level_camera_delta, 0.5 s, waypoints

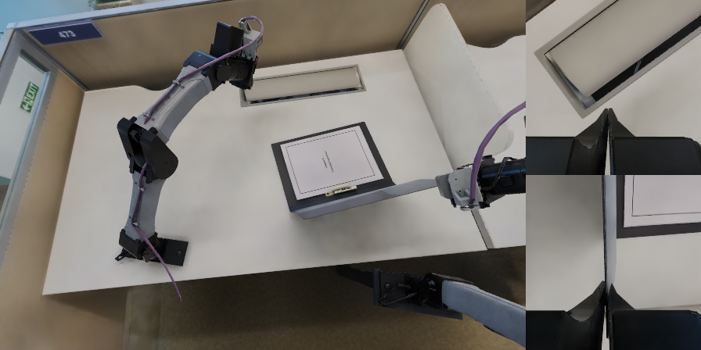R 381 495 145, -45 89 13, -22 -25 94, 2. L -82 583 546, 37 69 62, 86 0 -50, 0. Camera 715, -7 94 33, 100 7 0

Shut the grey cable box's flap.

R502499497499503500498
